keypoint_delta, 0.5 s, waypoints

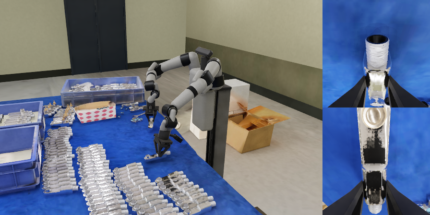R -66 740 1778, 1 100 0, -100 1 4, 28. L -10 749 1352, -23 97 -8, 43 2 -90, 28. Camera 787, 0 34 94, 100 0 0

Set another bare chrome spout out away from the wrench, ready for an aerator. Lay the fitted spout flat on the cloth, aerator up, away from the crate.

R502520498470499504526499502 L507515496487498519511500468
